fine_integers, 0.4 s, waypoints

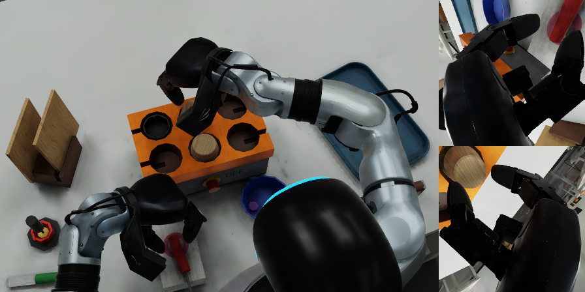R 369 -1 154, -4 -6 -100, 73 68 -7, 38, tips 11 63 133, 11 106 133, -36 41 63. L 180 109 87, -31 0 -95, 3 100 -1, 32, tips 3 -68 130, 3 -104 131, -41 -45 60. Camera -69 135 950, 40 -17 -90, -39 -92 0
36861,-89,15375,-12508,-28700,1124,3756,1147,6320,13262,1071,10608,13269,-3580,4077,6260,17993,10931,8666,-392,-28273,14,3163,304,-6798,13017,325,-10371,13080,-4051,-4454,5982

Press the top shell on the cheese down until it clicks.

37311,-645,14109,-12523,-28708,1126,0,1388,8489,12605,1493,8694,12613,-3580,4077,6258,17964,10922,8663,-374,-28266,28,3855,322,-6877,12999,325,-10372,13080,-4051,-4454,5980
